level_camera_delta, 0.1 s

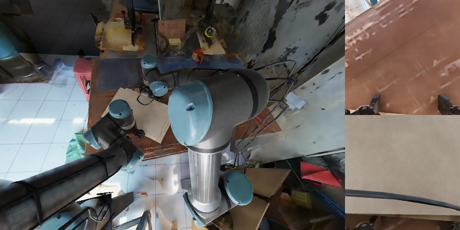R -64 751 498, 0 100 -1, -94 0 34, 87. L -151 753 250, 1 100 2, -94 0 35, 88. Camera 757, 9 89 46, 99 -10 0

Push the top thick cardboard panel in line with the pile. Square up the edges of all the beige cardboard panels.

R475502504499486500501 L522501491500486500500
